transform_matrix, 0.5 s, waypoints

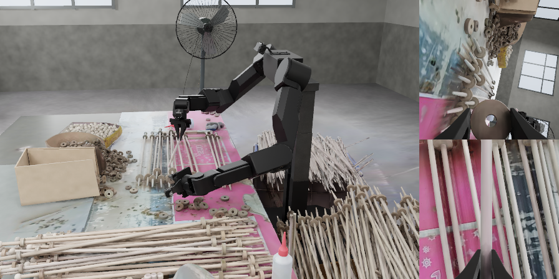R 468 -51 126, 9 54 -84, 99 -15 1, 9. L 509 383 110, 60 -76 -24, 25 -11 96, 33. Camera 508 1850 811, -9 -93 -34, -100 10 0
right matrix: 0.121 0.988 0.094 0.468 0.828 -0.152 0.540 -0.051 0.548 0.013 -0.837 0.126; gripper: 0.009
left matrix: 0.760 0.247 0.601 0.509 0.637 -0.105 -0.763 0.383 -0.125 0.963 -0.237 0.110; gripper: 0.033

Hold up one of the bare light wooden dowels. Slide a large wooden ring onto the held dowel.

right matrix: 0.136 0.985 0.102 0.475 0.827 -0.169 0.537 -0.051 0.546 0.012 -0.838 0.125; gripper: 0.000
left matrix: 0.755 0.253 0.605 0.508 0.641 -0.089 -0.762 0.368 -0.139 0.963 -0.229 0.109; gripper: 0.000
